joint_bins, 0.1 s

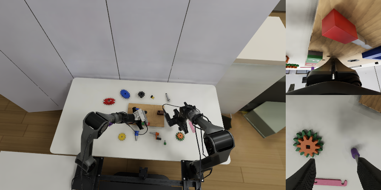R joints 21 93 -49 -3 50 -92, 252 -225 90, -1 0 -100, 93 37 -1, 54. L joints -30 119 -49 59 -30 -28, 316 -10 31, 28 -69 -67, 93 36 1, 0. Camera -95 6 1091, 49 0 -87, 3 -100 1

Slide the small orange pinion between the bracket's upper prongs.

126 124 134 128 126 122 140 128 128 128 130 128 126 0
